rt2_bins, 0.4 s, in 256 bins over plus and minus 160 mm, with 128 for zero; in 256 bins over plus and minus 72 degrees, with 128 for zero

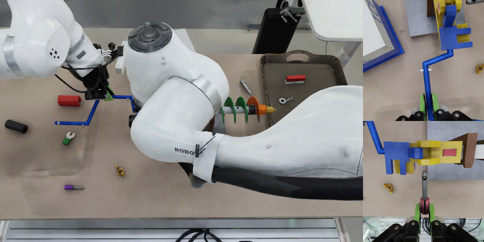R 343 35 185, 3 0 -100, 3 -100 1, 15. L 481 182 163, 0 -27 -96, -100 2 -1, 10. Camera -13 -7 858, 51 -2 -86, -1 -100 2

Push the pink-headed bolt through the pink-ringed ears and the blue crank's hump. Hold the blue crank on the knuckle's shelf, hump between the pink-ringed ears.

0 128 128 128 128 128 128 254 124 124 127 127 128 133 255
